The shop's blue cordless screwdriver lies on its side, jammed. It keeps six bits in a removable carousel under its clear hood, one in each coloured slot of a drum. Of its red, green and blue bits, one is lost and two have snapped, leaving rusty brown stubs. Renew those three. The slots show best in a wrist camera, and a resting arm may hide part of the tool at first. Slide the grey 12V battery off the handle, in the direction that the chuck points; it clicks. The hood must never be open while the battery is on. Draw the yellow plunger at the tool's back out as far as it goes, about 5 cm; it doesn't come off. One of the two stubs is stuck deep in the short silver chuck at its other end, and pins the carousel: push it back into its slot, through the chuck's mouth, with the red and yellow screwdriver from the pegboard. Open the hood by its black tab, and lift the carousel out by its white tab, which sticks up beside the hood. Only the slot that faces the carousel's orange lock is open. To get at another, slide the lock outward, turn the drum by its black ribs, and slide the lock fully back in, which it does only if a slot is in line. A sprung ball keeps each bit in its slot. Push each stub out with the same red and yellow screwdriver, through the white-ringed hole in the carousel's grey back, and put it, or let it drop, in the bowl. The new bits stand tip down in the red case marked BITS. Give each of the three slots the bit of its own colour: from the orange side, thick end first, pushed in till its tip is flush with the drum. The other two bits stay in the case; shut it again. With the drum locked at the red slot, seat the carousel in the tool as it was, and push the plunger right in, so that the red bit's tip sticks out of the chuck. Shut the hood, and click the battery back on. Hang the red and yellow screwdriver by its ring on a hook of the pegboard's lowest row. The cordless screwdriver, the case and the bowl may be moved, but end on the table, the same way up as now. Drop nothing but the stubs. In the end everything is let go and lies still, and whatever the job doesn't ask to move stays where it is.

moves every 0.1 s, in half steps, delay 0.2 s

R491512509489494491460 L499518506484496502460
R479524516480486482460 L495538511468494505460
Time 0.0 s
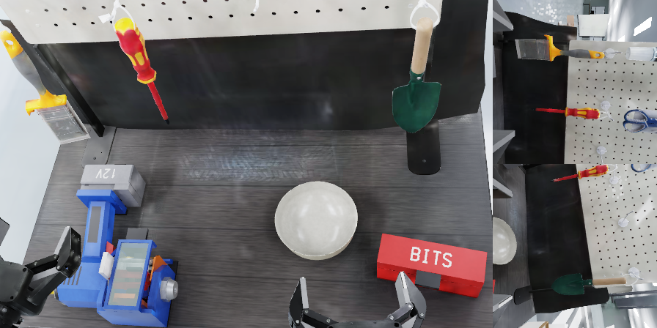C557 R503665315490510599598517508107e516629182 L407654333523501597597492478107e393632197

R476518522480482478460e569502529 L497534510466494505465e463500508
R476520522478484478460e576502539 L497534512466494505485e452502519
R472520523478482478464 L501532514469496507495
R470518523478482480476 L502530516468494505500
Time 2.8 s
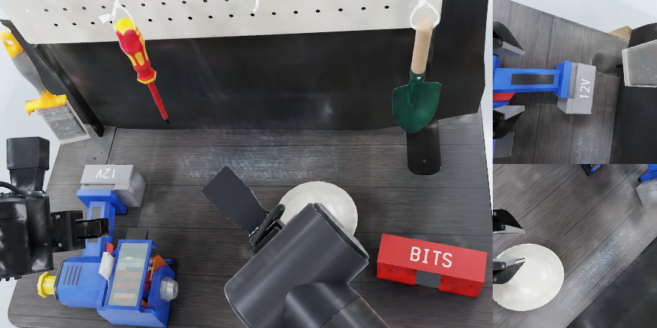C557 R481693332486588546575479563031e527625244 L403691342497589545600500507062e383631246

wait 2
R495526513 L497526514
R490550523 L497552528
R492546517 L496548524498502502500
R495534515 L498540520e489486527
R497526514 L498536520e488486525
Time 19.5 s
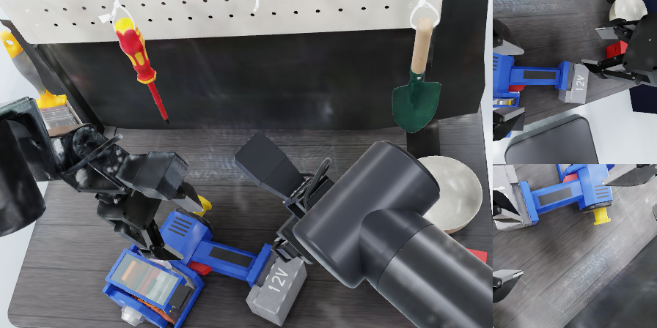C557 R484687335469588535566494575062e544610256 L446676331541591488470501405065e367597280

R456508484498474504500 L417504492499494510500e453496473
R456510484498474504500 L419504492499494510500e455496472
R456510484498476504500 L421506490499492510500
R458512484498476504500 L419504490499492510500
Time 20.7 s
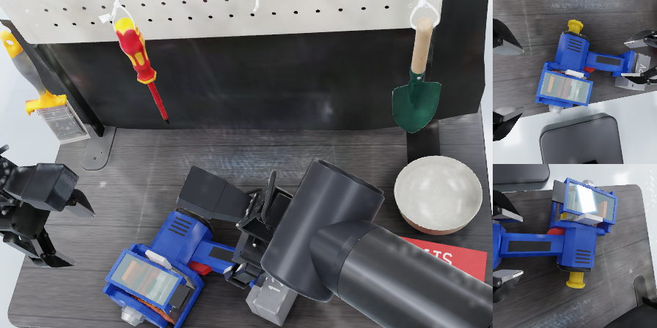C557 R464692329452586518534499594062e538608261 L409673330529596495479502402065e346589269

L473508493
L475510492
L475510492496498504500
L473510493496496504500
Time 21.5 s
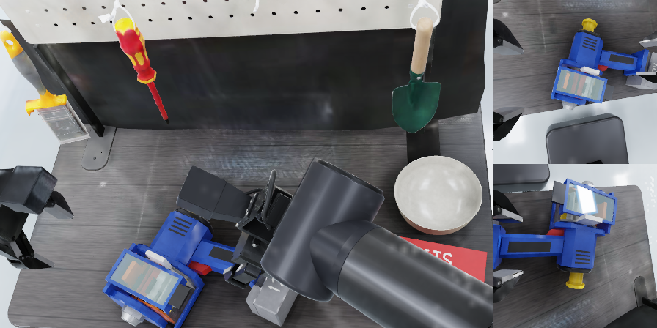C557 R464691329452586518534500594062e538608261 L403673329527596496481502402065e343587267

L489510493
L489510495
L491510495
L491508495
L491508493
L491508493
L491510495
L489510495
L489510495
L491508495
L491508495
R486528505 L491510495
R473554511500498500500 L491510495
R474546503 L491508495
R480540502 L491508493
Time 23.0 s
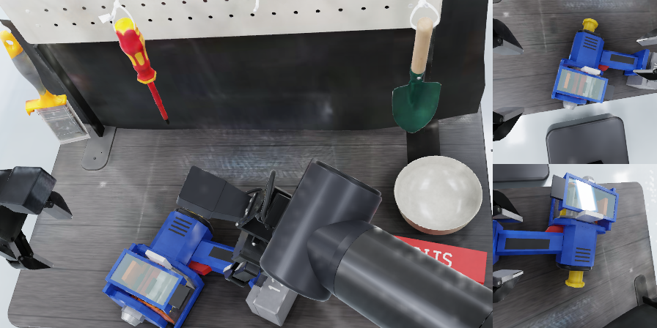C557 R462696331452586518533499594062e535609262 L403673329527596496481502402065e342587267

R479542508 L491508493
R482530500498500500460 L491510495
R494512497498500500460 L491510495
R500502500500500500460 L491510495
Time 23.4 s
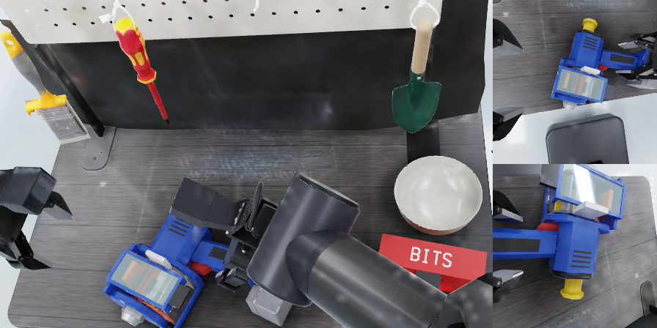C557 R458703331452586517533500594051e527611263 L403673329527596496481502402065e342587267

R500500500500500500464 L491508493
R500500500500500500464 L491508493
R498502500500500500464 L491508495
L491510495
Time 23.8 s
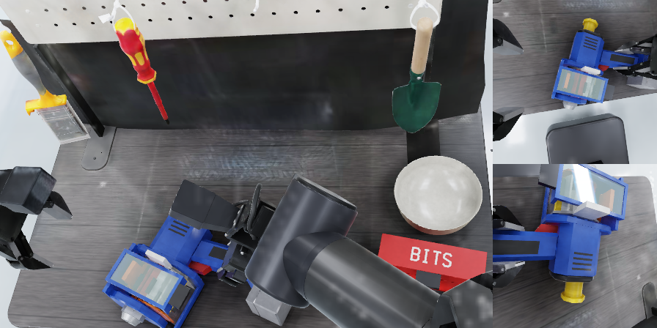C557 R458703331452586517533500594037e526612263 L403673329527596496481502402065e342587267

L491510495
R500494500 L491510495
R500488500 L491510495
R504490502502506502490 L491508495
R507492507502512502490 L493506495
R515492511502518502490 L496504496
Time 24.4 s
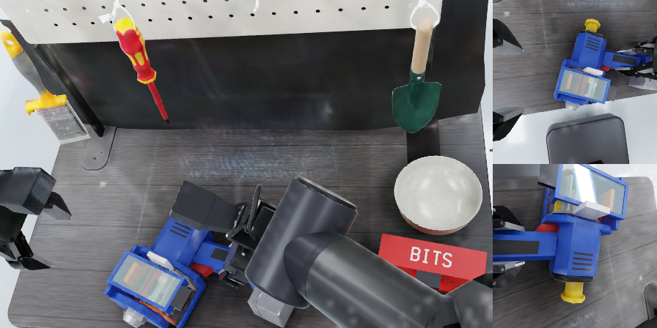C557 R459703330453587517534500594037e528612262 L403673329527596496481501402065e342587267

R521492512502522502490 L496504496
R527492511502524502490 L496504496
R527492511502526502490 L498504496
R529492513502526502490 L498502498
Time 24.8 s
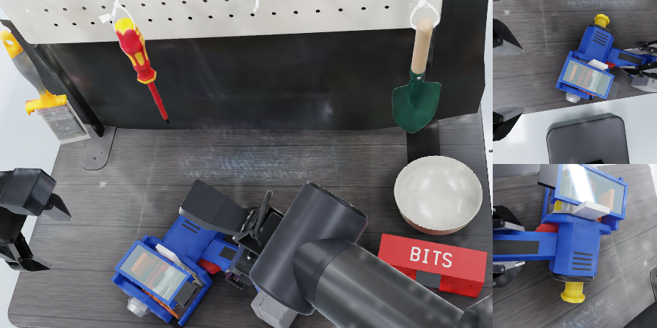C557 R463703330456587523547500588037e531613260 L402674329526596496481501402065e342588267

R529492513502526502490
R531492513502528502490
R531492511502528502490
R529492511502526502490
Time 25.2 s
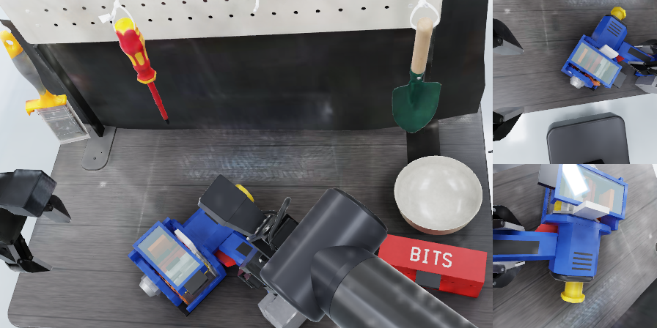C557 R469703331461586531563500578037e533616256 L402674328526596496481501402065e342588267

R529494513502526502490
R531494513502528502490
R533494513502528502490
R535494513502526500490
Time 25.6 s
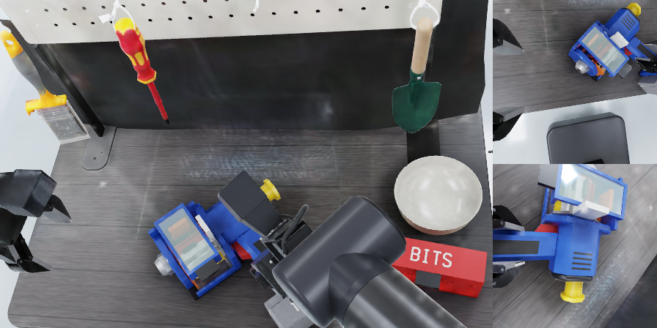C557 R475703332467586538576500565038e535618251 L402674328526596496481501402065e342588267

R535494511502526500490
R535494511502528500490
R535494511502528502490
R533494511502528502490
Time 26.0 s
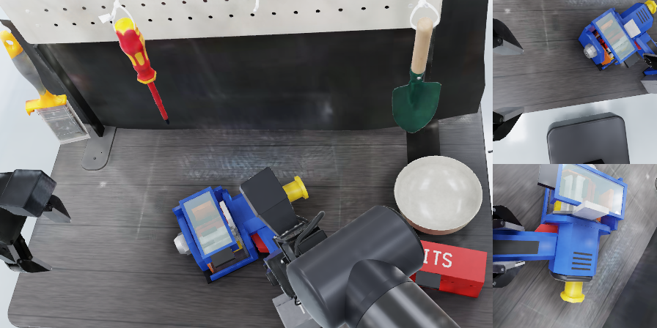C557 R482703332475586544587500550037e535621247 L402674328526596496481501402065e342588267

R533494511502528500490
R531496511502528500490
R531496511502526502490
R523496510502516502490
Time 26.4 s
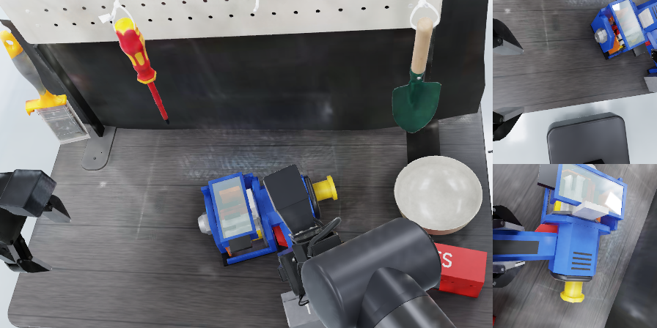C557 R488703333484586548595500532037e535623243 L402674328526596496481501402065e342588267

R521496508502514500490
R519496508502516500490
R521496508502516500490
R521496508502514500490
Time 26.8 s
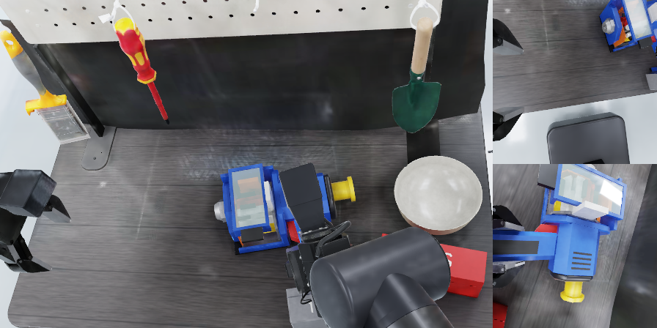C557 R491703334489586549598500522037e534625241 L402674328526596496481501402065e342588267

R519496508502514500490
R521498508502514500490
R519500508502514500490
R515500507502508500490
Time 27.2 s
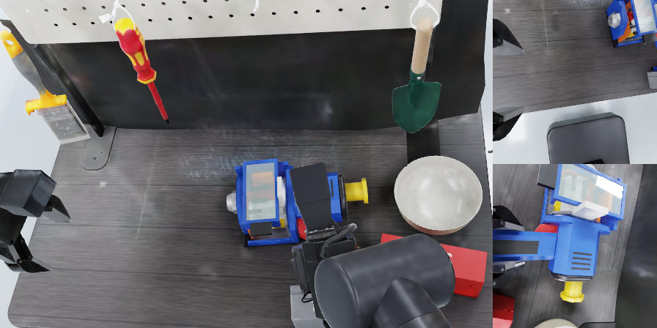C557 R494703334493586550599500514038e533626239 L402674328526596496481501402065e342588267

R511500505
R509498505
R508498503
R508500503
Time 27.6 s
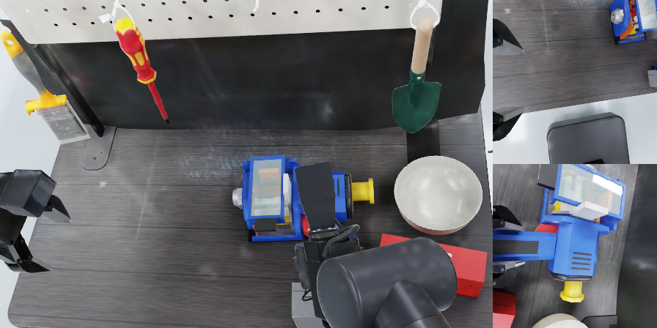C557 R495703334494586551599500511038e532626239 L402674328526596496481501402065e342588267

R509500505
R509498505
R508498503
R508500503
R509500505
R509498505
R509498505
R509500505
R504500502500502500518
R500502500500500500518
R500502500500500500515
R500502500500500500505
R504462478
R508424455
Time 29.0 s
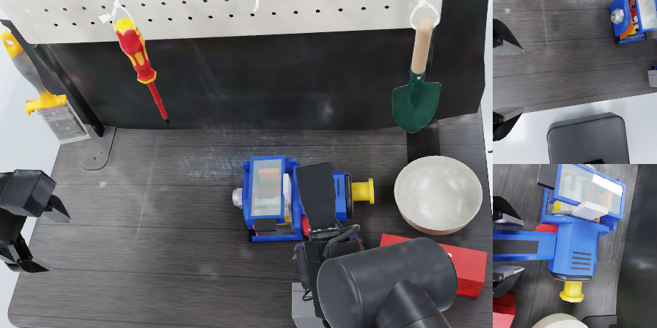C557 R495703334494586551599500512053e534626237 L402674328526596496481501402065e342588267

R528428463502486500513
R544448476500472498513
R559466488500468496508
R550476499500464498500
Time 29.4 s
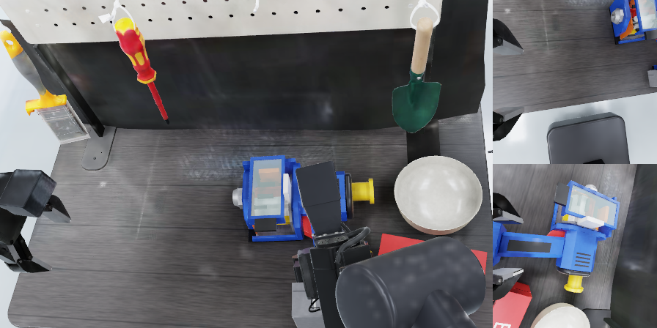C557 R500690326489586549598500522064e543623234 L402674328526596496481501402065e342588267

R556486500499464494500
R554484501500466496500
R552488499500466496500
R554492501499466494500
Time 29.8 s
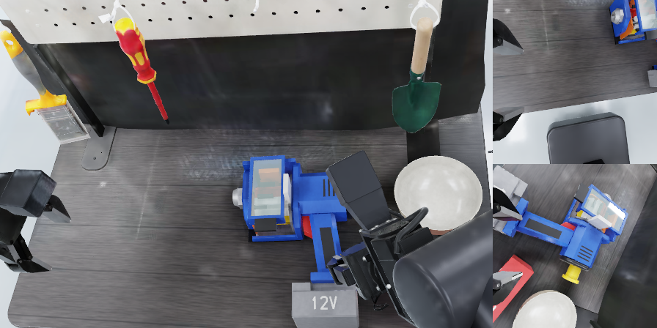C557 R510686325476587543588500547065e557613235 L402674328526596496481501402065e342588267

R554498499498464496500
R556500500498466496500
R558506498500466496500
R554508499500466496500
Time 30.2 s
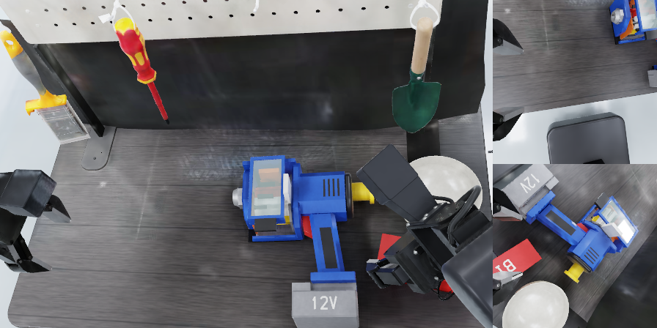C557 R520685325467588535572499569065e565603237 L402674328526596496481501402065e342588267

R558516496497466494500
R554516499498466496500
R552516497498470496500
R546514499498476498500
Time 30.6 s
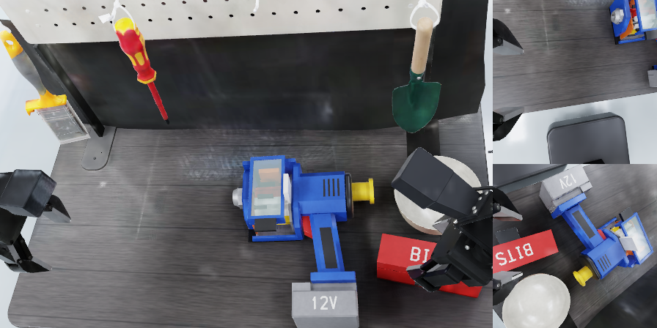C557 R530687324461589524551499586065e568598239 L402674328526596496481501402065e342588267

R536512500498480498500
R518508502500490498500
R512506501500492500500
R514508501500488500500
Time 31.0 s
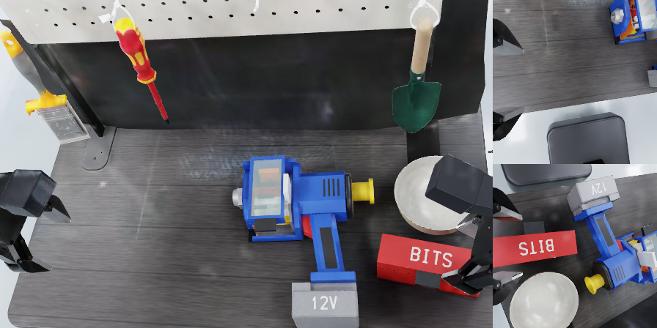C557 R538689324459590517538500593065e568597241 L402674328526596496481501402065e342588267

R518508500500490498500
R512506501500492500500
R512506501500490500500
R514506501500490498500
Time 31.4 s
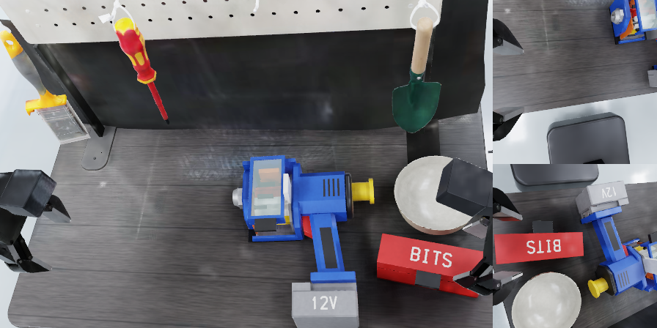C557 R540690324458590514530500595065e567597242 L402674328526596496481501402065e342588267

R512504501500492500500
R504504502
hold
hold
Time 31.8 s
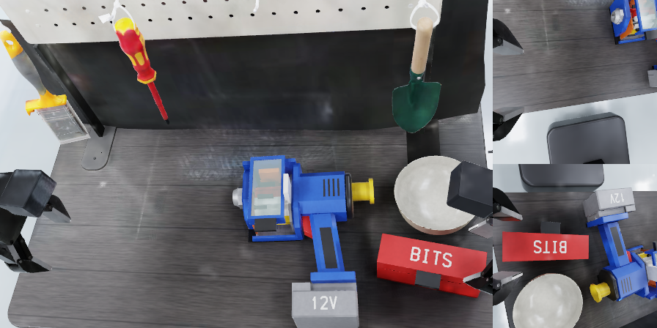C557 R543691324458590511525500597065e566598243 L402674328526596496481501402065e342588267

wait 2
R488524505
R479548508
R474550505
R482542502
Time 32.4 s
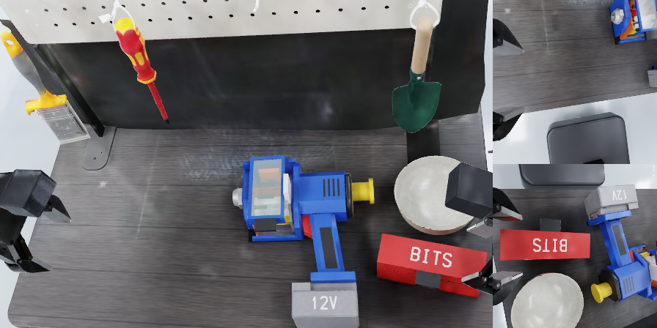C557 R540696325457590511525499597065e563600245 L402674328526596496481501402065e342588267

R486536503
R484536504
R492522501500502500460
R498508498500502498460
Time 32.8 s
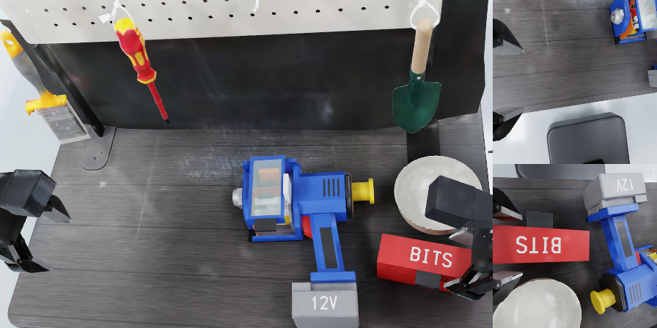C557 R537703326457590511525500597065e558604249 L402674328526596496481501402065e342588267

R502502498500502498460
R502500500500500500460
R502500500500500500460
R502500500500500500460
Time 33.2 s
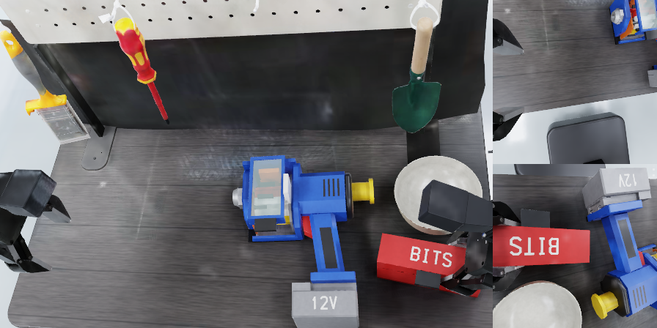C557 R536704326458590511525500597044e557605249 L402674328526596496481501402065e342588267

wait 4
R502470500
R502440500
R497422506
R491416513
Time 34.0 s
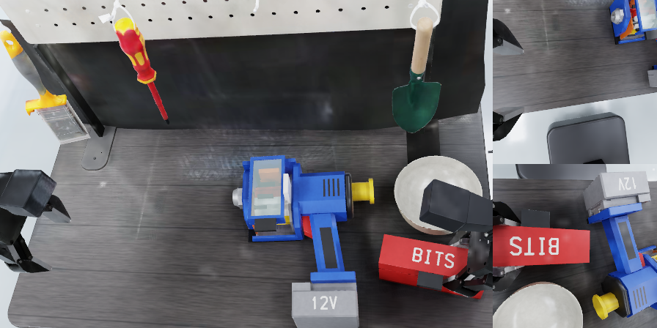C557 R538700324459591510525501597044e560603247 L402674328526596496481501402065e342588267

R491444511
R495476511
R495492507
R497492506
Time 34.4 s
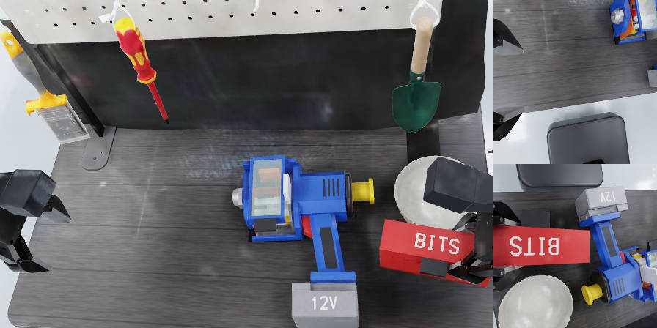C557 R537690325459590510525500597044e565598244 L402674328526596496481501402065e342588267

R495492507
R495492507
R495492507
R495492507
R495492507
R497494506
R498496504
R498496502
R498498502
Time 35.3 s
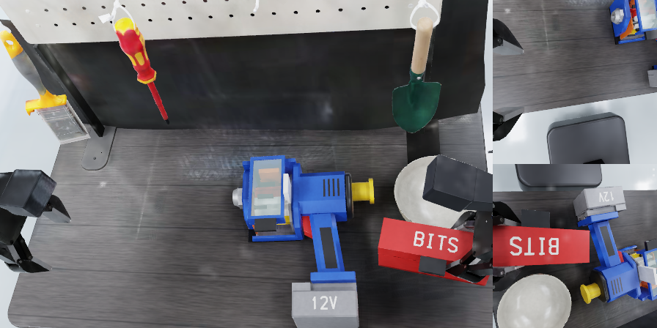C557 R537690325458590511525500597044e565598244 L402674328526596496481501402065e342588267

hold
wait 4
R472466501
R442432500
R422442504
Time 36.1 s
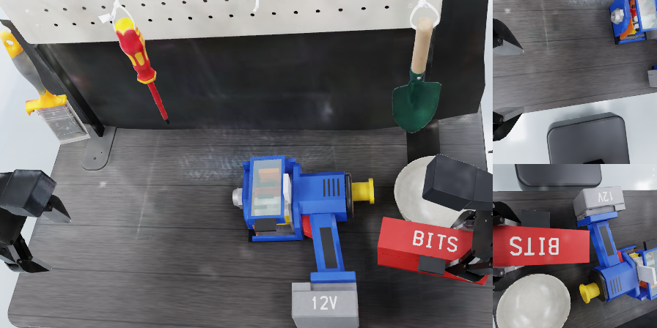C557 R535688325459591510526501596044e566597244 L402674328526596496481501402065e342588267

R424472504502494502490
R429490497
R425494497
R423498498
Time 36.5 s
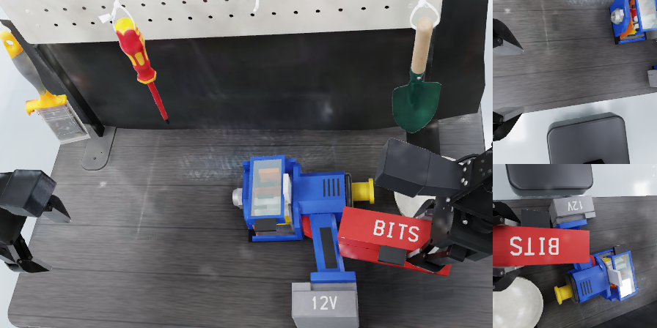C557 R521680325458590511525500597044e566596245 L402674328526596496481501402065e342588267

R421500496500496500490
R421500496
R423498498
R425500497500496500490
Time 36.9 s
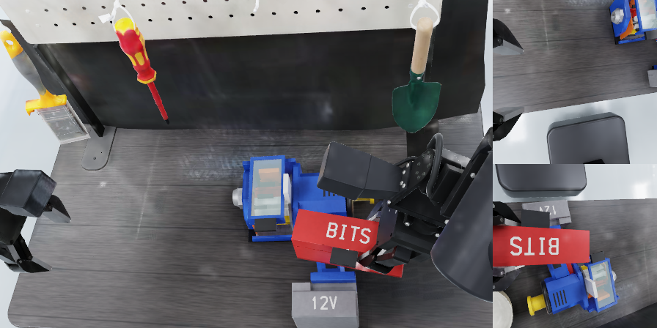C557 R506680325458590511524500597044e562599249 L402674328526596496481501402065e342588267

R423500498
R423500498500494500490
R423498498e460526518
R425500497e455526516
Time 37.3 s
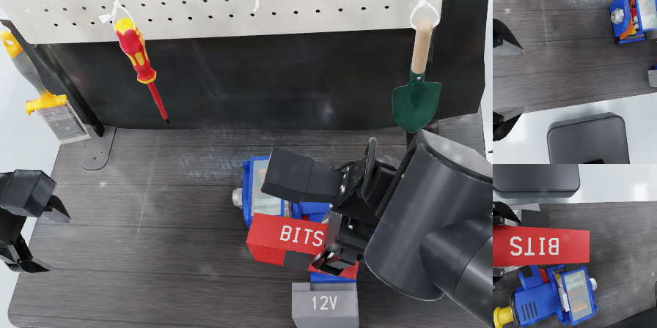C557 R491680325458590509522500598044e555602253 L402674328526596496481501402065e342588267

R421502494
R423504496
R431522497500496500490
R438538498
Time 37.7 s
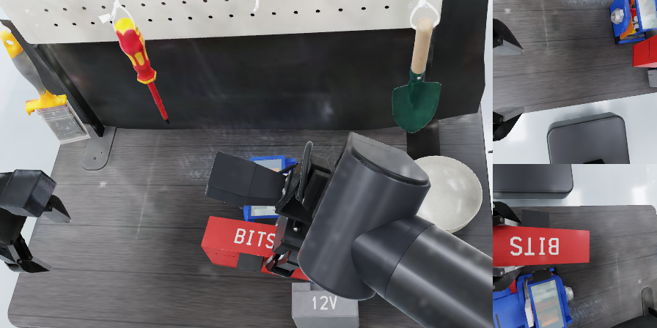C557 R476680325457590509521500598044e546607257 L402674328526596496481501402065e342588267

R443544496
R451554493
R463558494500496500490
R473554493
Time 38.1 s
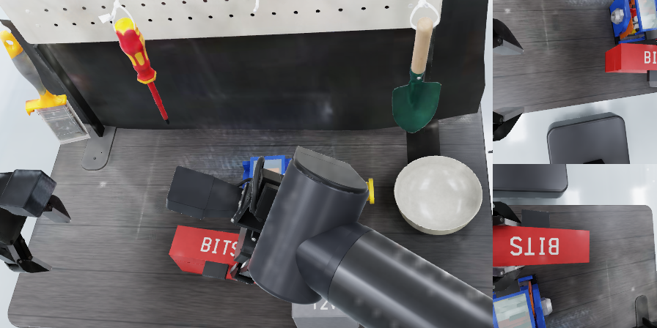C557 R464688325457590509520500598044e537611259 L402674328526596496481501402065e342588267

R479544494
R485536495
R491532495
R493528495
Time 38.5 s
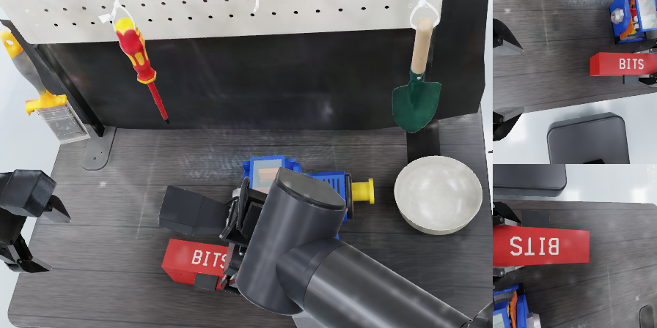C557 R461697325457590509519500598044e531613260 L402674328526596496481501402065e342588267

R493522495
R493518495
R494514497
R493512495
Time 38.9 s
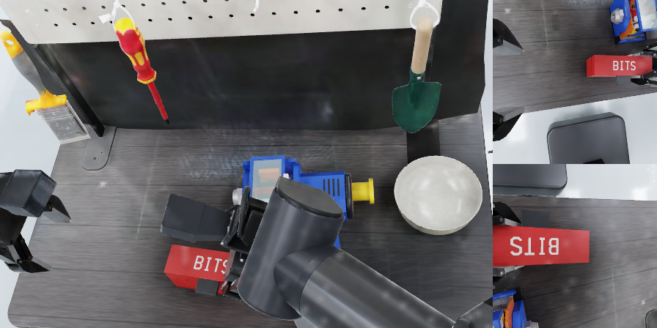C557 R460701325457590509520500598044e528615259 L402674328526596496481501402065e342588267

R496512496
R495514494
R495514494
R495508494
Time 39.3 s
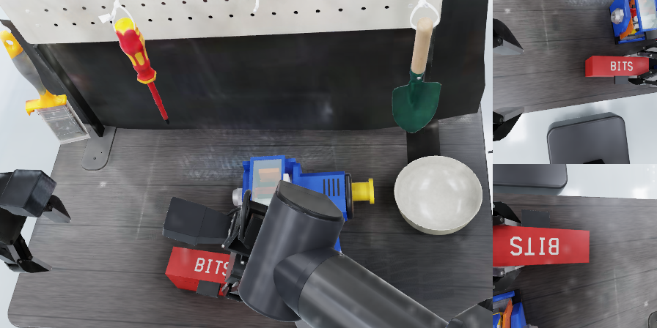C557 R460704325457590509520500598044e527615259 L402674328526596496481501402065e342588267

R498504496
R497504494
R497504494
R497504494
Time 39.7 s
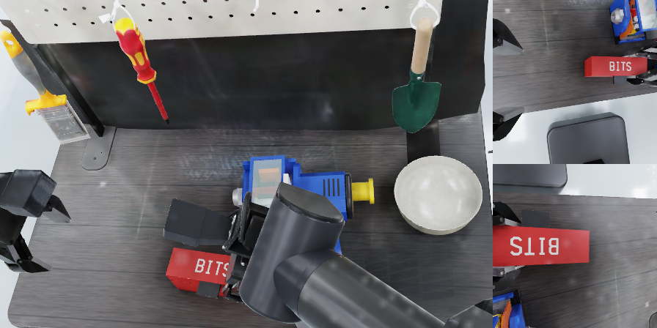C557 R460704325457590509519499598044e526615259 L402674328526596496481501402065e342588267

R497504494
R497504494
R497504494
R500504496
R500504496
R502504496
R502504496
R502504496
R502504496
R502504496
R502504496
R502504498
R502502498
R502502498498500500518
R502502498498500500518
R502502498500500498515
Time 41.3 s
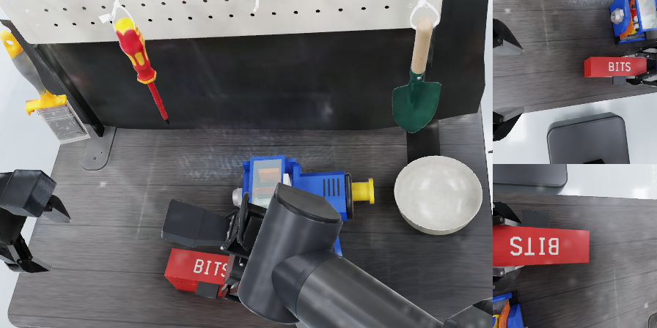C557 R459704325457590509519499598044e526615259 L402674328526596496481501402065e342588267

R502500500500500500505
hold
hold
R504500504
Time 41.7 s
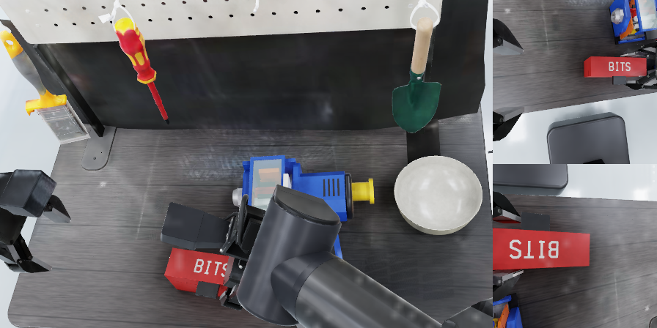C557 R459704324457590508518500598060e526615259 L402674328526596496481501402065e342588267

R504500504
R502498504
R514470501
R528444497
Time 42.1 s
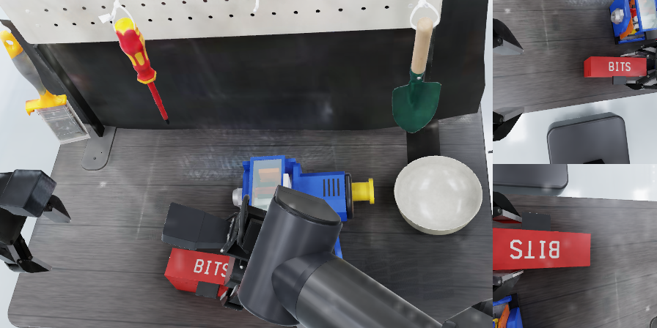C557 R459705324457590508518500598060e528615259 L402674328526596496481501402065e342588267

R536430502
R520452504
R533464511504504500470
R554464513504508498470
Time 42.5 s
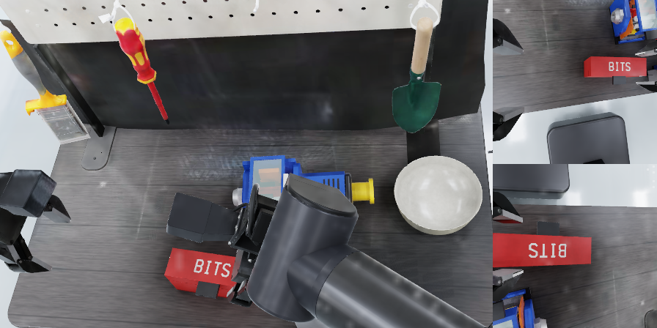C557 R464695323457590508518500598060e536613258 L402674328526596496481501402065e342588267

R568460517506512497480
R537472512504508500495
R541480512504508500500
R558480514506510497500
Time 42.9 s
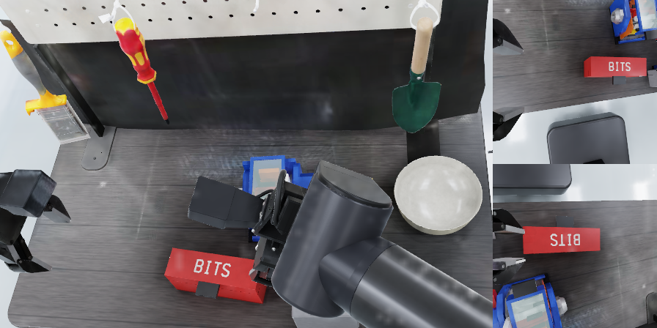C557 R474688325459590513524497597031e544610256 L402674328526596496481501402065e342588267

R577478523508514497500
R546484514504510500500
R548490513504510498500
R560490516506512497500
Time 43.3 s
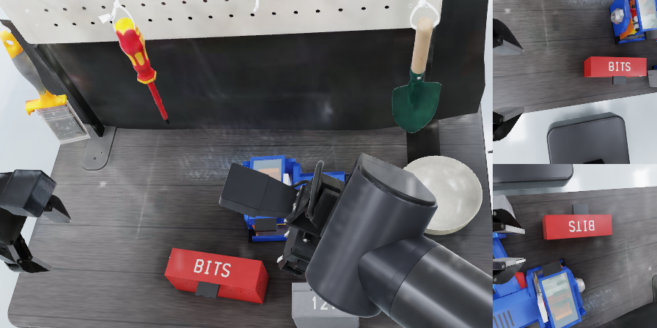C557 R485685327461590518531494595031e550608252 L402674328526596496481501402065e342588267

R578490520508514497500
R548492513504508500500
R548500513504510498500 L524512500
R560506518506512497500 L550522499
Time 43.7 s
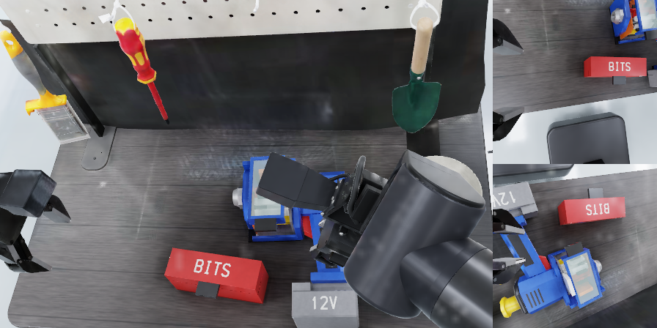C557 R497684330464590524537490592031e555607249 L402674328526596496481501402065e343588267

R578510518506514497500 L566530493
R552506513504510498500 L540520496498502502500
R552510513504510498500 L538520496
R560516516506512499500 L550524499
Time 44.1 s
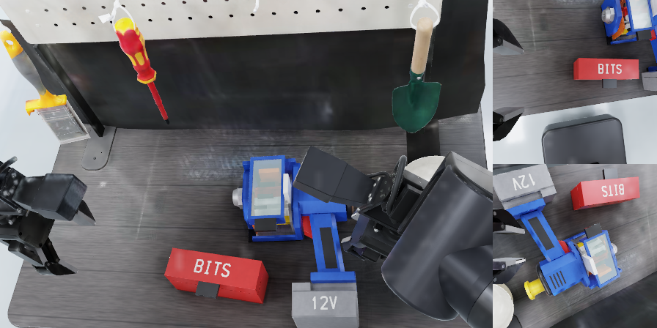C557 R508686333467590530544486589031e558606246 L412678328526597495481500402065e348592270

R578524516506514497500 L564528496
R551516511504510498500 L540520496
R549516511504510498500 L540520496
R560518516506512497500 L550526499
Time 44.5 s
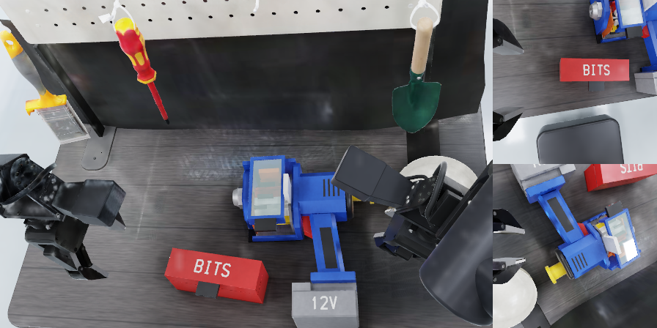C557 R519689335471589535550483585031e559606243 L421682327525597495481500402065e355596274

R570524515504514498500 L560528494498500500500
R549516511504510498500 L540520496
R525506506 L532516499
R508498503 L530518499
